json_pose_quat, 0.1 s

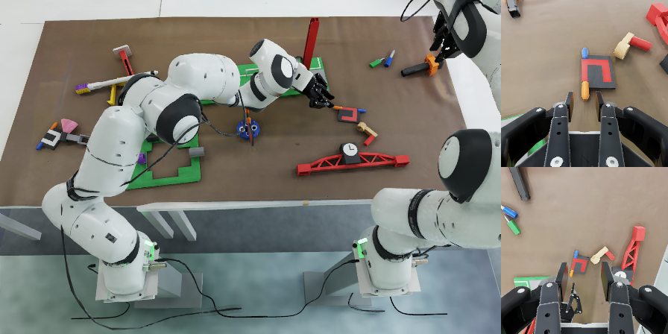R 445 -508 320, -1 1 -100, -100 -7 0, 40. L 487 -270 39, -13 -76 -64, -98 17 0, 32. Camera -249 16 1089, 42 0 -91, -2 -100 -1
{"right": {"position": [0.445, -0.508, 0.320], "rotation": [0.000, -0.731, 0.682, 0.004], "gripper": 0.040}, "left": {"position": [0.487, -0.270, 0.039], "rotation": [0.326, 0.581, -0.693, 0.275], "gripper": 0.032}}

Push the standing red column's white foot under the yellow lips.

{"left": {"position": [0.485, -0.282, 0.029], "rotation": [0.326, 0.584, -0.692, 0.274], "gripper": 0.033}}
